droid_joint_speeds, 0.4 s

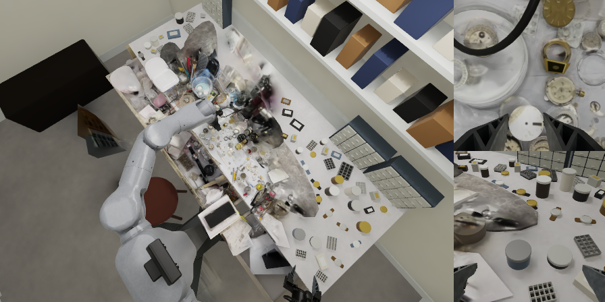R joints -13 21 -19 -112 69 -1 17, 371 -393 204, 78 32 -54, 40 -92 4, 82. L joints 14 -46 29 -40 -100 45 -14, 516 436 22, 20 0 -98, -4 -100 0, 27. Camera 262 -3 1187, 17 22 -96, 79 -61 0

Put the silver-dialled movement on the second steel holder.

[0.00, 0.00, 0.00, 0.00, 0.00, 0.00, 0.00, 0.01, -0.11, 0.49, -0.33, -0.86, -0.98, 0.03, 1.42, 0.75]
